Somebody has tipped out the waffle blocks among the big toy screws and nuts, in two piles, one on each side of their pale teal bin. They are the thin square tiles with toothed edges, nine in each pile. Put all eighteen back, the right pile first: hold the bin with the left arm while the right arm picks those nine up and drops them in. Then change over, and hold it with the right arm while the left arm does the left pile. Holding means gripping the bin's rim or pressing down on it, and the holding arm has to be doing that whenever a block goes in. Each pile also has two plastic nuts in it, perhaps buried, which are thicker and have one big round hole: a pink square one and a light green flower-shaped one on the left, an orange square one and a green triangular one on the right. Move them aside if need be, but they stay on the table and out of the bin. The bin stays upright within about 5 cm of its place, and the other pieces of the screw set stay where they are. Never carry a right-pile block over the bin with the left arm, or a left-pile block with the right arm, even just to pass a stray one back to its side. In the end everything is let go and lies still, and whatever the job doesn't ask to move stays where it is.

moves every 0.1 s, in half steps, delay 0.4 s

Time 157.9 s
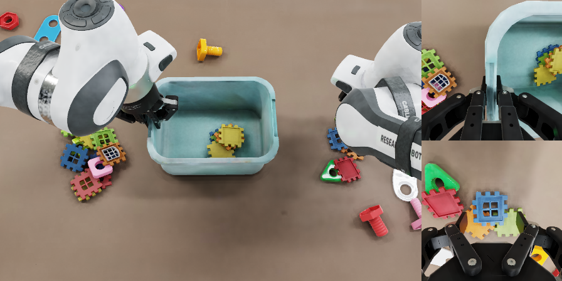C568 R573713337497600498485501599077e593586237 L471695336512599500599488501014e406585240

R506504494504498494500
R504504494
R503502492
R504500494
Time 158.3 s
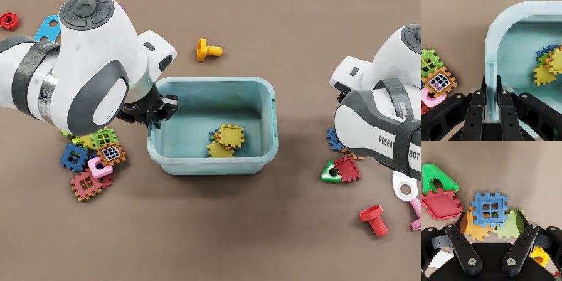C568 R573715337498600498485501599077e593587238 L471695336512599500599488501014e406585240

R504496496
R504494498
R504494498
R504494498
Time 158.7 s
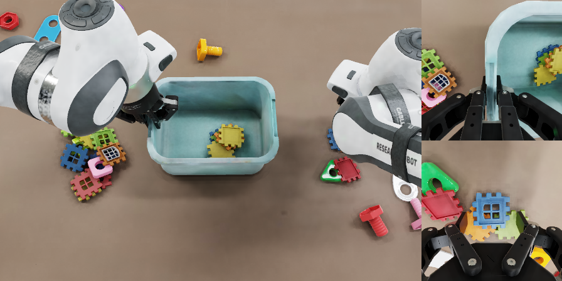C568 R573716337500600499484501599077e593587238 L471695336512599500599488501014e406585240

R504494498
R504494498
R502496496
R500498496
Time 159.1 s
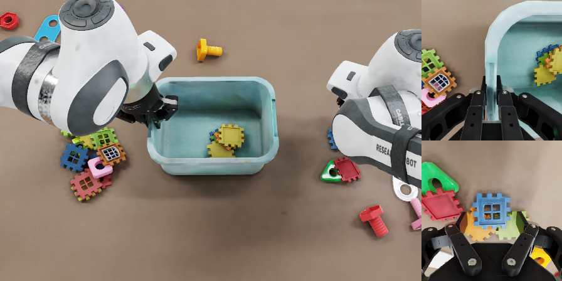C568 R574716337500600500484500599077e593587238 L471695336512599500599488501014e406585240

hold
hold
hold
hold
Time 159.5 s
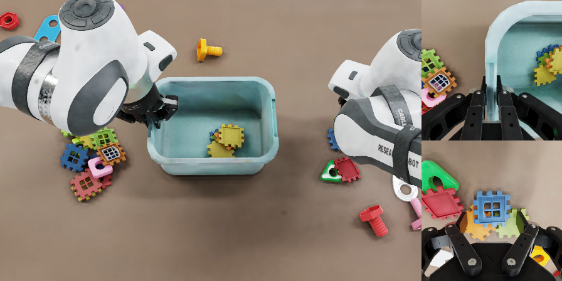C568 R574715336500600500484500599077e593586237 L471695336512599500599488501014e406585240

hold
R500500502498500500480
R500502502498500500480
R500502502498500500460
R500502502498500500475
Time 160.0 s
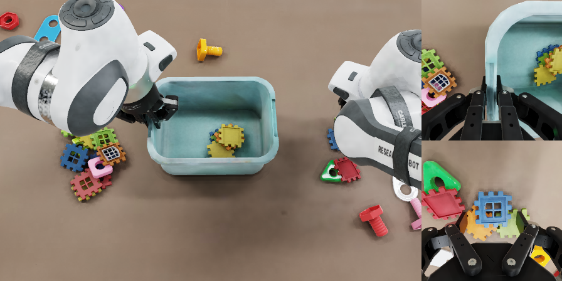C568 R574715336500600500484500599077e593586237 L471695336512599500599488501014e406585240

R500502502498500500479
R500502502498500500486
R500492502498500500486
R500482502498500500486
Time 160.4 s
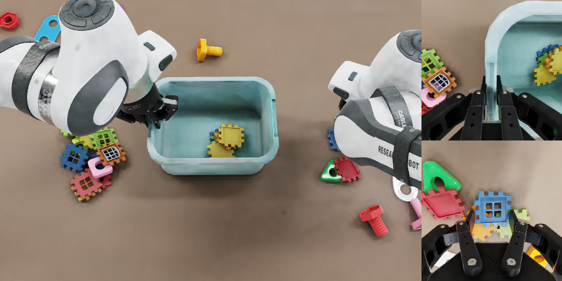C568 R574715336500600500484500599053e593586237 L471695336512599500599488501014e406585240

R500444502500500502490
R500406504
R498376502500500506490
R496358498501500510490
R492356495501498514490
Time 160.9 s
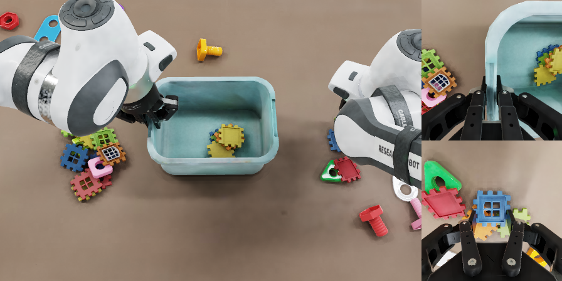C568 R574714336500600499484501599050e593586236 L471695336512599500599488501014e406585240

R490360495501496516490
R490366495501496516490
R488370497499496518490
R488410501499496516490
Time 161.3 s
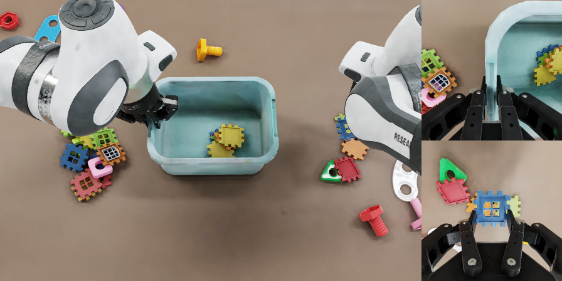C568 R575699337500600499486501599050e593583229 L471695336512599500599488501014e406585240

R490446503499496512490
R490480503501496510490
R488498503499496510490
R488500503499496510490
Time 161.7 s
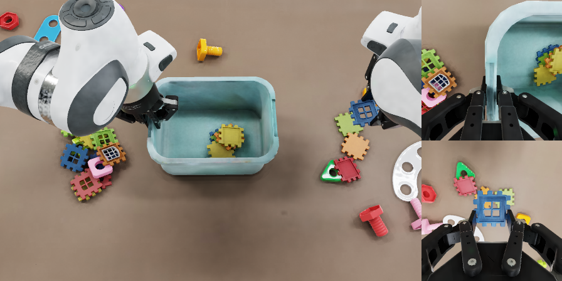C568 R575679336496600500486500599050e593581221 L471695336512599500599488501014e406585240

R488500503499496510490
R492500502498498506490
R494500502
R494500502
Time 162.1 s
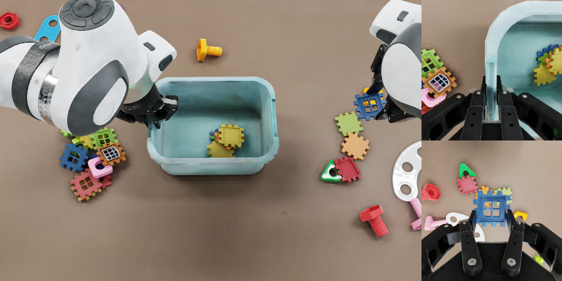C568 R575674336495600500486499599050e593581219 L471695336512599500599488501014e406585240

R494500504
R494500504
R496500504
R498500504
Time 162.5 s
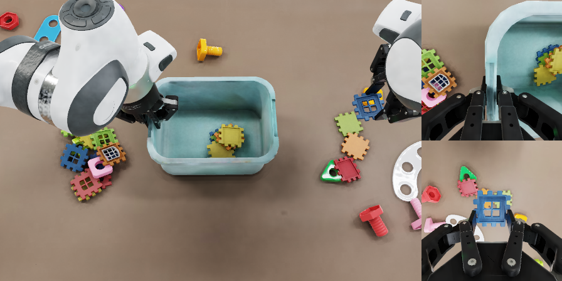C568 R575674336492600499485499599050e593581219 L471695336512599500599488501014e406585240

R500500504
hold
hold
hold
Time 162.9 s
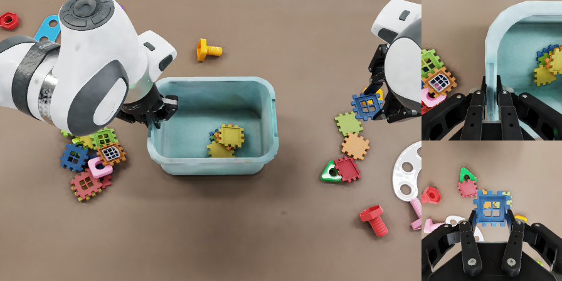C568 R574674336491600499484499599050e593581219 L471695336512599500599488501014e406585240

hold
hold
hold
R470502498500510498490
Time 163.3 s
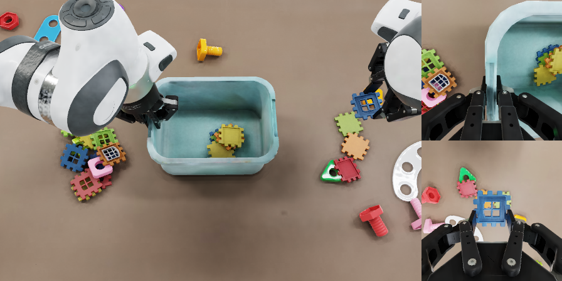C568 R574674336491600499485500599050e593581220 L471695336512599500599488501014e406585240

R440504498500520498490
R426506499500526496490
R412508502500530496490
R408510506500532494490
R421510511502532494490
R421510513501532492490
